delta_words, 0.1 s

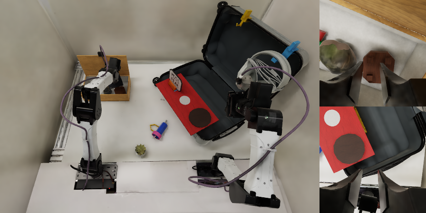R 313 642 380, -4 71 71, 100 0 5, 29. L -268 892 690, -24 82 52, 91 0 41, 30. Camera 950, 1 86 52, 100 -2 0

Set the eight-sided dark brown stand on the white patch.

R right 0 open 1 L left 5 down 8 near 2 tipnear 1 close 1
